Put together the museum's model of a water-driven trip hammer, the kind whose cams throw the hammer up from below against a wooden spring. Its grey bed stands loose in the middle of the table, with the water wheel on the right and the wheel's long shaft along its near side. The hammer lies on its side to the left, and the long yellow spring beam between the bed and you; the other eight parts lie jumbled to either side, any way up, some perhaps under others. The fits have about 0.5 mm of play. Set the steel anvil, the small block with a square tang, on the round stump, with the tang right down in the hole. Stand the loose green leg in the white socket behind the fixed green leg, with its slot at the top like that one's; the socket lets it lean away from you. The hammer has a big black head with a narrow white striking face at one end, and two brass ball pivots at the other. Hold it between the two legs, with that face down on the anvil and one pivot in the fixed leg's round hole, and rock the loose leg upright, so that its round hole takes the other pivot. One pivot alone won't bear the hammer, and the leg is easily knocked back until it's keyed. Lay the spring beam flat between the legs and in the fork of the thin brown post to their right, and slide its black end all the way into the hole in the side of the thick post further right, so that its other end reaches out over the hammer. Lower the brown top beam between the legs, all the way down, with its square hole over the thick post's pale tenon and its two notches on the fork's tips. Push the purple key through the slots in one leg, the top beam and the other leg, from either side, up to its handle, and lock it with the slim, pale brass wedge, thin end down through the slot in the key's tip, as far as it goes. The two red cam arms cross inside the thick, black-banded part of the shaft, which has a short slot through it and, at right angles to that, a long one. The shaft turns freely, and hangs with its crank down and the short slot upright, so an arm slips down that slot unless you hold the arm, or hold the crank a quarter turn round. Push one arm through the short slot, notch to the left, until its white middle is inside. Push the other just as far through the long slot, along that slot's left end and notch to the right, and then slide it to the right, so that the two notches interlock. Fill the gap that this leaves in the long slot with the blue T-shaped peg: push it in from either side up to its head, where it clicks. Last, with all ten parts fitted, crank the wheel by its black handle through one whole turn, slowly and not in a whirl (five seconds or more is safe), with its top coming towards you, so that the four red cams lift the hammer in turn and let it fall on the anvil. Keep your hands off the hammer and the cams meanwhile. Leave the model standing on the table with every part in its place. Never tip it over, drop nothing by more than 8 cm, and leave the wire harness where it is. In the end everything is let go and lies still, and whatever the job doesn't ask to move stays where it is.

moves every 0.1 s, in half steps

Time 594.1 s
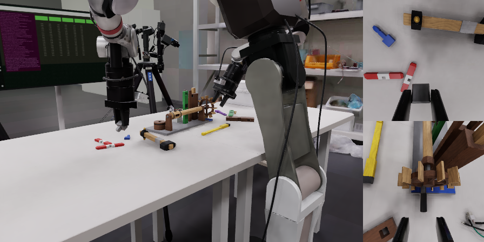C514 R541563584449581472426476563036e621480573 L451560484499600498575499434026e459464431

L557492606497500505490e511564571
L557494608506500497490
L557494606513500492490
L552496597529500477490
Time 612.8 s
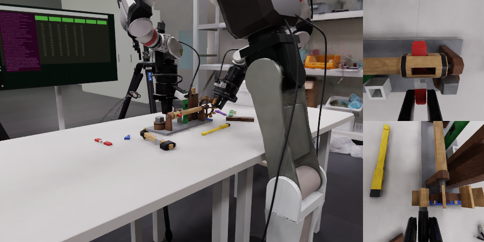C514 R540565575449581472426476563015e622481569 L484563541499600500436499423015e463472487

L506500497
L506500497
L505500495
L505500495
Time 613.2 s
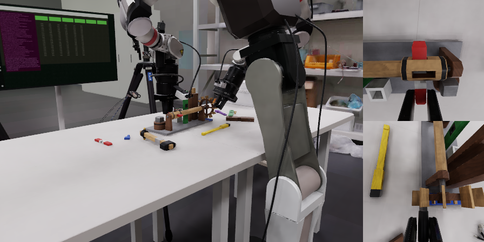C514 R540565575449581472426476563015e622481569 L485563540499600500436499423015e463471487

L505500495
L505500495
L505500495
L506500497
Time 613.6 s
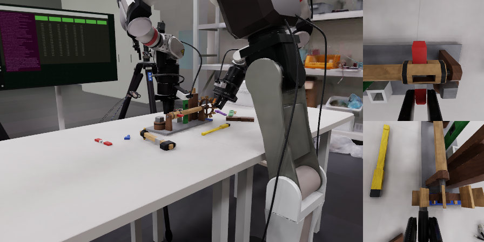C514 R540565575449581472426476563015e622481569 L486563539499600500436499423015e463472486

L506500497
L505500495
L505500495
L505500495
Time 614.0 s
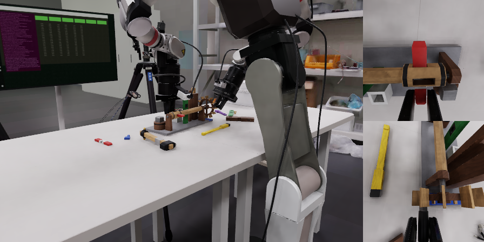C514 R540565575449581472426476563015e622481569 L487563538499600500436499423015e463472486

L506500497
L506500497
L505500495
L504500497e494492503
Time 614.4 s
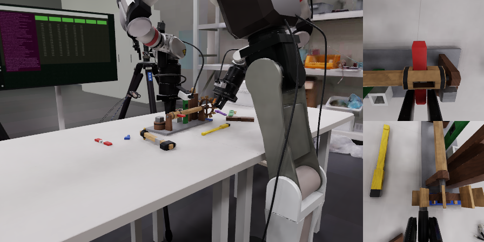C514 R540565575449581472426476563015e622481569 L488563538499600500436499423015e463472486

Le495492505
hold
hold
hold
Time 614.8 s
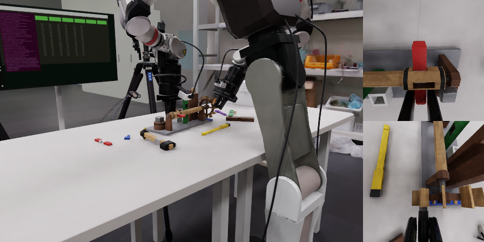C514 R540565575449581472426476563015e622481569 L488563538499600500435499424015e463471486

R500500500 L500500500500500500514
L500500500500500500509
L500500500500500500506
hold
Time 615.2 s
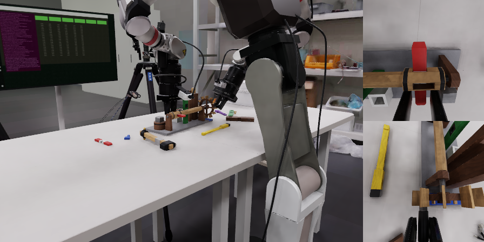C514 R540565575449581472426476563015e622481569 L488563538499600500435499424024e462471486

L500472500
L500444500
L490442498502492500500
L480454489502482500500
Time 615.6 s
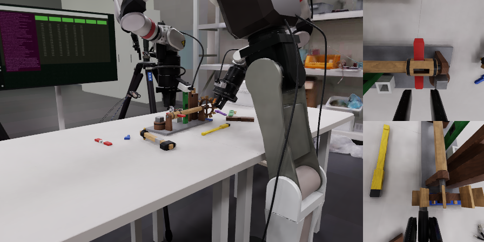C514 R540565575449581472426476563015e622481569 L487554537499600500439500421024e458467484

L459486470500458500500
L447510460502438500500e478492451
L445522456500432500516e482498450
L451518461500434500516
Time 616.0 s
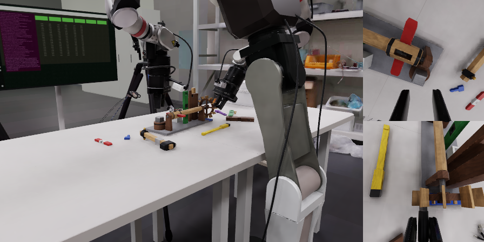C514 R540565575449581472426476563015e622481569 L477556529499600500479500402035e454466475

L456516464500432500509
L456516466500432500500
L459516470502432500500
L459516470502432500500
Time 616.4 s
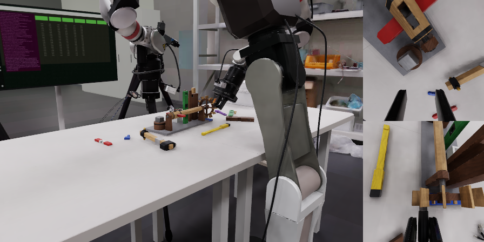C514 R540565575449581472426476563015e622481569 L468559523500600501529501404039e454467467

L461514470500432500500
L461514470500432500500
L461514472500432500500
L461514470500432500500
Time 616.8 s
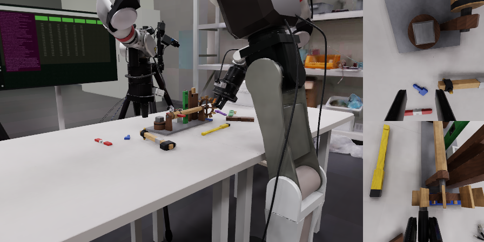C514 R540565575449581472426476563015e622481569 L460562517499600500572501431039e454468460

L463514471500432500500
L463514469500432500500
L463514471502432500500e513516470
L461514470500432500500e515518469
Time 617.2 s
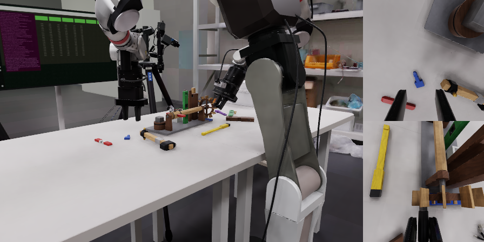C514 R540565575449581472426476563015e622481569 L452564511499600501597501475039e456470455

L463516467500430498500
L461516468500432498500
L458516466500432500500
L456516466500432500500
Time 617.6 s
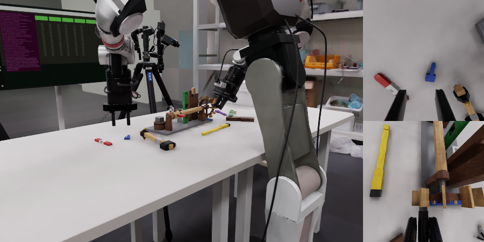C514 R540565575449581472426476563015e622481569 L443567504499600500597501525039e458472451

L454518465500432500500
L451520461500430500500
L447520458500436500500
L445522456500440498500
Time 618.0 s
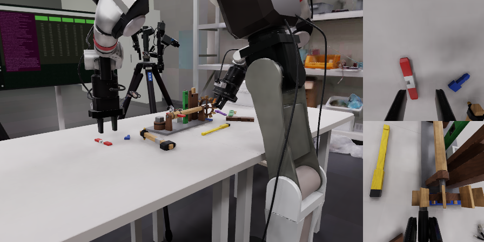C514 R540565575449581472426476563015e622481569 L433571496499600500574500567039e459473449

L468514475502466500500
L491504491500492500500
hold
hold
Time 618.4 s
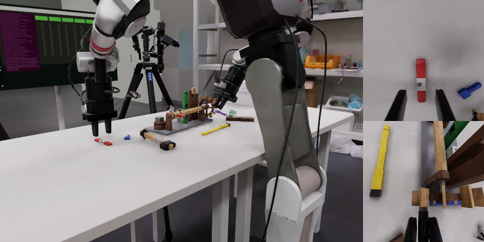C514 R540565575449581472426476563015e622481569 L430572494499600500567500574039e460474449

hold
hold
L502512500500500500488
L500522502500500500488
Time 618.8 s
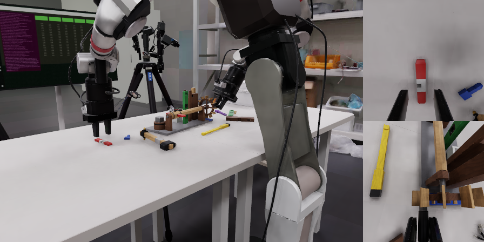C514 R540565575449581472426476563015e622481569 L430574494500600500567500574032e460475450

L500528502500500500493
L498528502
L500522500
L500516500
